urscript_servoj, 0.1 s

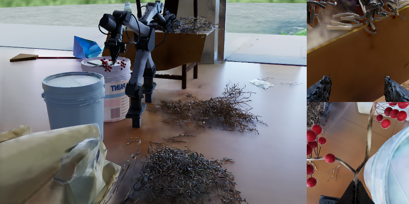R joints -119 66 95 -88 -16 -36, -62 -442 421, 2 -57 -82, -98 -16 9, 2. L joints 77 67 93 -78 25 20, 123 452 442, 53 46 -71, 71 -69 8, 58. Camera 388 -2210 820, -14 94 -32, 99 14 -1
servoj([-2.0718, 1.1552, 1.6542, -1.5342, -0.2842, -0.6215]) # right
rq_move(248) # right
servoj([1.3481, 1.1645, 1.6308, -1.3578, 0.4323, 0.3525]) # left
rq_move(98) # left

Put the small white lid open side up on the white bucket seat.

servoj([-2.1636, 1.1951, 1.6633, -1.4552, -0.2340, -0.5438]) # right
rq_move(255) # right
servoj([1.4204, 1.2595, 1.7572, -1.3456, 0.4464, 0.4355]) # left
rq_move(97) # left
